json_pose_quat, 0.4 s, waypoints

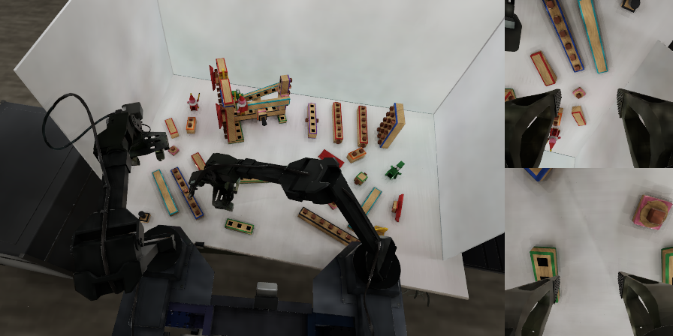R 209 120 63, -7 -18 -98, 99 -15 -4, 62. L 230 352 261, 16 4 -99, -29 96 -1, 55. Camera -197 31 996, 50 3 -87, 7 -100 1
{"right": {"position": [0.209, 0.120, 0.063], "rotation": [0.045, 0.752, 0.652, -0.084], "gripper": 0.062}, "left": {"position": [0.230, 0.352, 0.261], "rotation": [0.082, -0.146, 0.986, 0.009], "gripper": 0.055}}

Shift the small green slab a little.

{"right": {"position": [0.155, 0.135, 0.065], "rotation": [0.077, 0.771, 0.624, -0.101], "gripper": 0.061}}
